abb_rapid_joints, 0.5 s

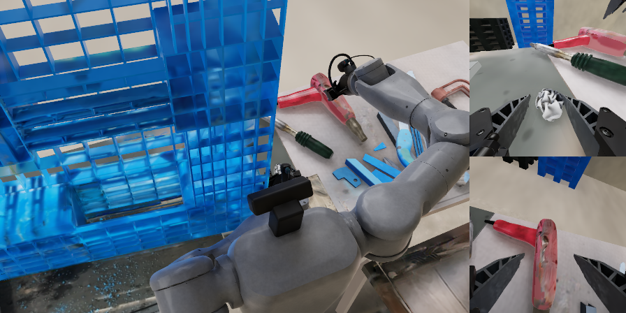R joints -6 -22 -14 -71 82 32 1, 574 -470 119, 64 -7 -77, 13 -97 20, 82. L joints 64 -94 -11 -76 -50 11 61, 418 -203 7, 84 -24 -49, -28 -96 -1, 53. Camera -310 234 1276, 53 -21 -82, -37 -93 0
T_ROB_R: MoveAbsJ [-5.6,-21.8,-13.6,-71.5,81.5,32.2,1.3], vmax, fine, tool0;
T_ROB_R: g_MoveTo 82.1;
T_ROB_L: MoveAbsJ [63.7,-93.8,-10.8,-76.4,-50.4,11.1,61.1], vmax, fine, tool0;
T_ROB_L: g_MoveTo 52.7;

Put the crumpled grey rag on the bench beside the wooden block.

T_ROB_R: g_MoveTo 81.8;
T_ROB_L: MoveAbsJ [64.8,-91.5,-11.4,-89.2,-51.9,18.1,68.5], vmax, fine, tool0;
T_ROB_L: g_MoveTo 55.9;
